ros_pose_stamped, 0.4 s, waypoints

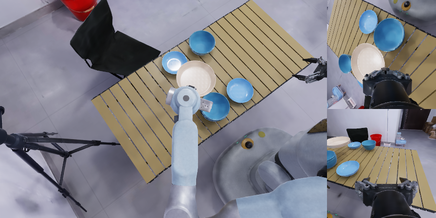R 299 -324 114, 78 22 -59, 26 -97 -2, 104. L 488 181 131, 24 -37 -90, -50 75 -44, 2. Camera 278 474 1035, 24 -17 -96, -59 -81 0
right_pose: {position: {x: 0.2988, y: -0.3237, z: 0.1144}, orientation: {x: -0.883, y: -0.113, z: -0.450, w: 0.067}}
right_gripper: {position: 0.1036}
left_pose: {position: {x: 0.4877, y: 0.1810, z: 0.1313}, orientation: {x: -0.281, y: 0.933, z: -0.217, w: 0.064}}
left_gripper: {position: 0.0024}

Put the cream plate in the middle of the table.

left_pose: {position: {x: 0.5072, y: 0.1043, z: 0.1002}, orientation: {x: -0.194, y: 0.953, z: -0.228, w: 0.048}}
left_gripper: {position: 0.0000}
